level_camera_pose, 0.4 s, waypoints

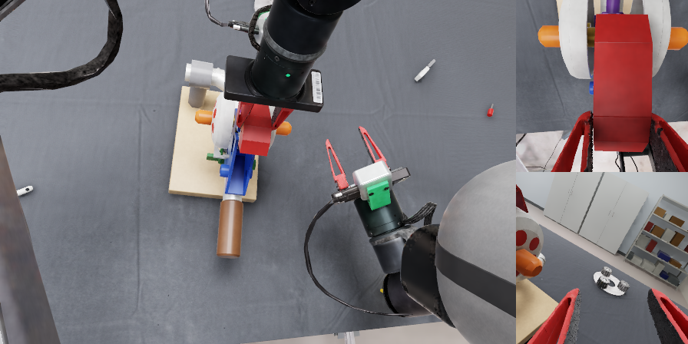R 254 486 233, -35 -1 94, 84 -44 31, 44. L 104 431 224, 1 99 -12, 100 -1 -3, 35. Camera 700, 22 92 33, 97 -24 0
R563622308465499594584456531044 L526608306501599488600499497035

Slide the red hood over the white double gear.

R563621308465498594584456531045 L525610305501599487600499497000
